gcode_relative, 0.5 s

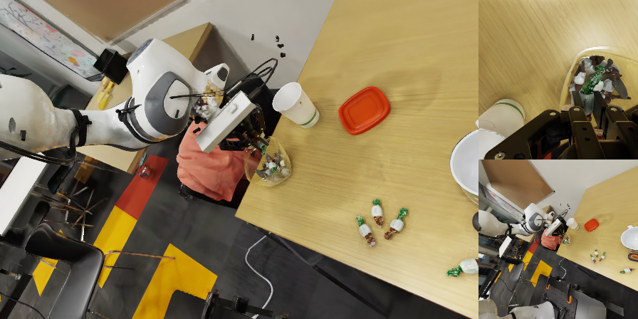R 567 2 121, -1 -2 -100, -68 74 0, 16. Camera 229 -514 604, 37 71 -60, 26 -70 -67

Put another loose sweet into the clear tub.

G91 G1 X-0.8 Y13.1 Z-8.6 A0.1 B0.0 C-5.8 S0.3
